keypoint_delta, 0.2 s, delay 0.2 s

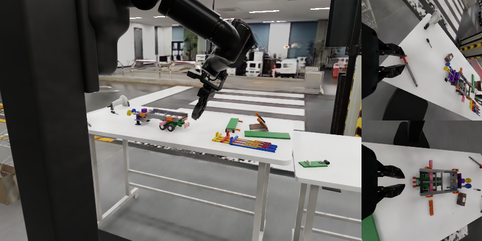R 76 327 1242, -36 91 21, 50 0 86, 19. L -603 328 1444, 56 80 24, 20 16 -97, 28. Camera 412, 0 27 96, 100 0 0

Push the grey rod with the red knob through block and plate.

R500500500498500496502500504 L530480525449524444497523451
